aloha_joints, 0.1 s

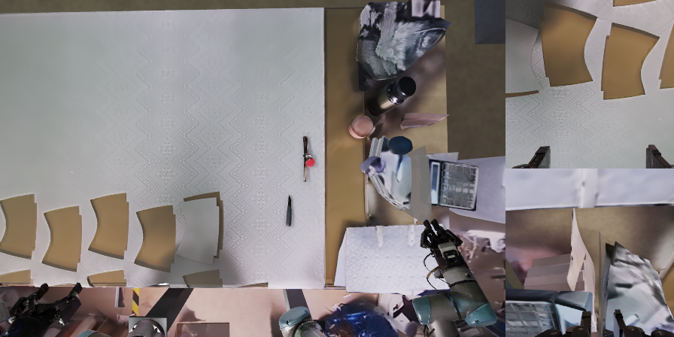R joints 20 -69 115 -154 -43 -62, 507 -759 150, 76 4 -64, -3 100 3, 24. L joints 72 -126 112 -103 -82 -16, 379 389 424, 48 0 -88, -2 100 -1, 88. Camera 672 -148 1150, 3 3 -100, 0 -100 -3
[1.258, -2.191, 1.950, -1.802, -1.424, -0.287, 1.00, 0.351, -1.207, 2.004, -2.690, -0.757, -1.078, 0.27]

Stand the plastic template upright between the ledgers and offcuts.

[1.258, -2.191, 1.950, -1.802, -1.424, -0.287, 1.00, 0.318, -1.262, 2.018, -2.617, -0.747, -1.125, 0.27]
